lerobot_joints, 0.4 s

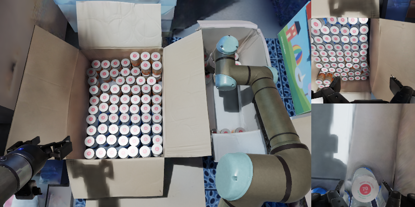R joints 88 -50 74 -116 -90 -9, 744 -203 75, 3 1 -100, -13 99 0, 68. L joints 73 -127 111 -102 -82 -15, 372 367 441, 48 -1 -88, -1 100 -1, 88. Camera 309 57 1073, 27 1 -96, 2 -100 -1
{"right_j1.pos": 87.7, "right_j2.pos": -50.1, "right_j3.pos": 74.0, "right_j4.pos": -116.3, "right_j5.pos": -90.1, "right_j6.pos": -9.2, "right_grip.pos": 78, "left_j1.pos": 72.8, "left_j2.pos": -126.5, "left_j3.pos": 110.5, "left_j4.pos": -102.4, "left_j5.pos": -82.5, "left_j6.pos": -15.1, "left_grip.pos": 100}

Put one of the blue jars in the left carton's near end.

{"right_j1.pos": 87.7, "right_j2.pos": -49.7, "right_j3.pos": 74.2, "right_j4.pos": -116.8, "right_j5.pos": -90.0, "right_j6.pos": -9.2, "right_grip.pos": 78, "left_j1.pos": 72.8, "left_j2.pos": -126.5, "left_j3.pos": 110.5, "left_j4.pos": -102.4, "left_j5.pos": -82.5, "left_j6.pos": -15.1, "left_grip.pos": 100}
